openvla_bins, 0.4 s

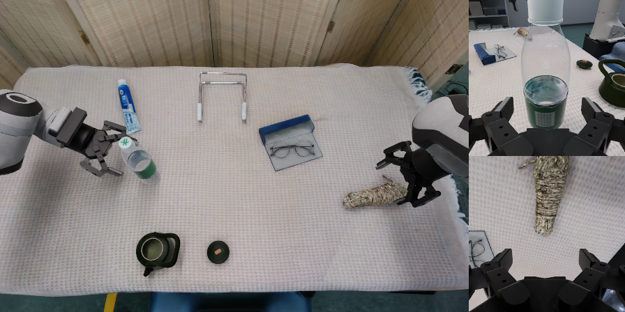R 380 69 737, -31 45 83, 28 88 -37, 85. L -284 6 804, 88 42 23, -32 87 -38, 85. Camera 858, 0 -41 -91

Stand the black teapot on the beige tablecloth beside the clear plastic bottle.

92 136 127 134 123 113 236 111 119 124 128 128 128 255
